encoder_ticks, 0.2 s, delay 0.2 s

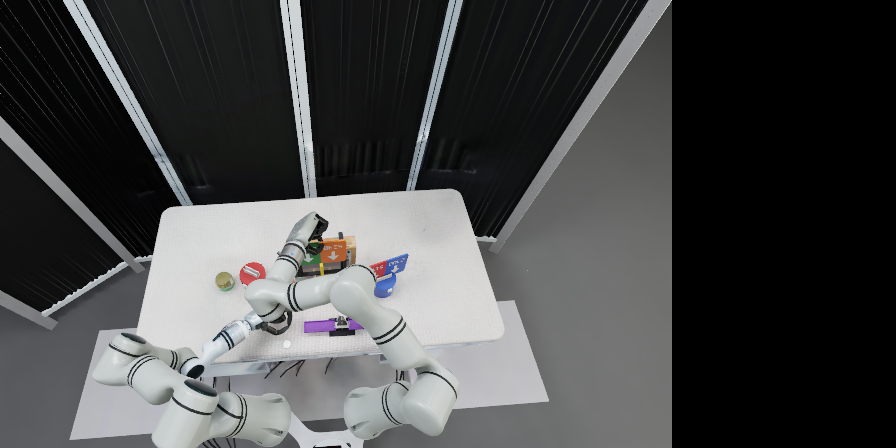R joints 135 -81 20 -74 70 95 -112, 420 -31 319, 1 -37 -93, 100 5 -1, 4, tips -13 101 101, -31 108 129, -29 87 77, -41 86 60, -60 81 54. L joints -33 -85 1 -87 101 53 -36, 278 88 70, -42 -88 -23, 90 -44 4, 0, tips 13 98 101, 39 103 131, 36 84 80, 49 85 63, 64 81 53. Camera -121 -46 1233, 55 -2 -83, -6 -100 -1
3588,1125,2273,1208,2847,3126,769,4,-13,101,101,-31,108,129,-29,87,77,-41,86,60,-60,81,54,1673,1081,2054,1062,3197,2656,1640,0,13,98,101,39,103,131,36,84,80,49,85,63,64,81,53

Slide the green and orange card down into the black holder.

3588,1125,2273,1208,2848,3126,769,0,-13,101,101,-31,108,129,-29,87,77,-41,86,60,-60,81,55,1674,1128,2025,949,3116,2564,1925,0,13,98,101,39,102,131,36,84,80,49,85,63,64,81,53
